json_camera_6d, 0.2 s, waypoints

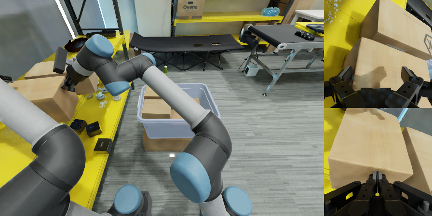R -418 -96 570, -78 36 51, -17 -91 38, 1. L -630 -85 526, 26 0 97, 81 -54 -22, 85. Camera 1240, -2 -69 -72
{"right": {"position": [-0.418, -0.096, 0.570], "rotation": [-0.600, -0.208, -0.772, -0.171, -0.910, 0.378], "gripper": 0.001}, "left": {"position": [-0.630, -0.085, 0.526], "rotation": [-0.523, -0.842, 0.134, 0.813, -0.540, -0.218], "gripper": 0.085}}

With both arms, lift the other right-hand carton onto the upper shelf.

{"right": {"position": [-0.394, -0.104, 0.565], "rotation": [-0.601, -0.207, -0.772, -0.168, -0.911, 0.376], "gripper": 0.000}, "left": {"position": [-0.643, -0.094, 0.522], "rotation": [-0.520, -0.849, 0.095, 0.817, -0.526, -0.236], "gripper": 0.085}}
